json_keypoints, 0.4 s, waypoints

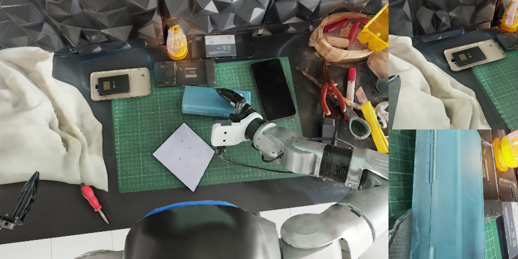R 290 -73 45, 69 55 -47, 64 -15 76, 63. L 164 286 226, 89 -34 -29, -35 -94 2, 82. Camera 95 3 685, 22 -3 -98, -11 -99 0
{"right": {"points": [208.0, -139.9, 101.8, 263.9, -67.4, 13.8, 317.0, -79.5, 76.9]}, "left": {"points": [57.1, 327.6, 260.1, 146.3, 238.6, 226.6, 182.4, 334.2, 224.5]}}

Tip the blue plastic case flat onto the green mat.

{"right": {"points": [197.6, -136.9, 104.8, 253.4, -64.3, 16.5, 306.7, -76.5, 80.0]}, "left": {"points": [57.0, 327.6, 260.1, 146.3, 238.6, 226.6, 182.4, 334.2, 224.6]}}
